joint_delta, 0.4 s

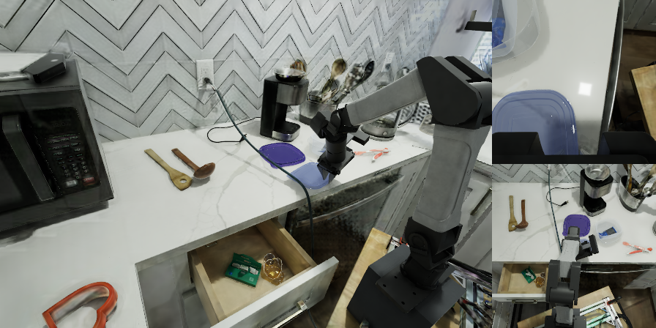R joints -5 103 62 -35 28 72, 346 -77 16, 18 -49 -85, -98 -18 -10, 18. Camera -73 503 474, 72 -44 -53, -49 -87 5

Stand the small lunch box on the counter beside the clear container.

R499430501495498500501
